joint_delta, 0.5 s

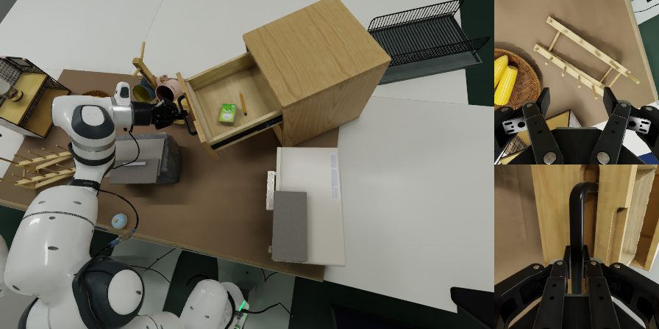R joints 78 17 -50 -98 -39 109 9, 612 -182 269, 44 -63 -64, 36 -53 77, 16. L joints -41 -36 39 -120 22 90 113, 398 504 302, 0 -1 -100, -88 47 0, 70. Camera 255 -583 921, 30 20 -93, 20 -97 -15

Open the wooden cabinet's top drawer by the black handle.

R501501504507506485497487 L500500500500500500500499
